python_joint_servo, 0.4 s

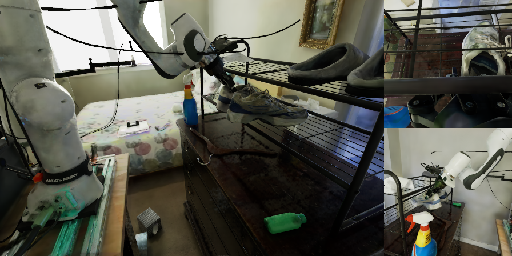R joints 33 4 -20 -134 -39 178 -131, 621 186 235, 63 12 -77, 8 -99 -9, 32. Camera 266 -548 440, 20 88 -43, 97 -25 -6
arm.servo_j([0.568, 0.064, -0.353, -2.347, -0.682, 3.101, -2.283])
arm.gripper.move(0.032)

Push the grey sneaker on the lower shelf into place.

arm.servo_j([0.567, 0.051, -0.348, -2.363, -0.674, 3.094, -2.288])
